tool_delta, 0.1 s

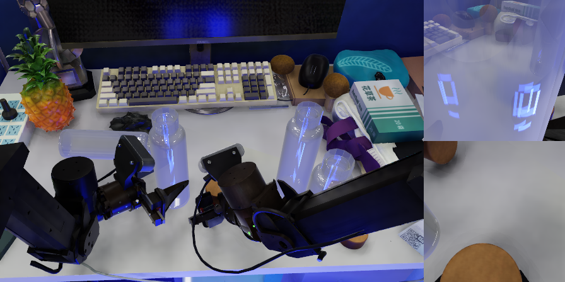R 15 596 430, -35 59 73, 89 -1 45, 49. L -72 554 443, 82 13 56, 57 -1 -82, 63. Camera 625, 0 72 69, 100 0 0

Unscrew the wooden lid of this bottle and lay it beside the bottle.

R499501504499503502459 L500500500500500500460
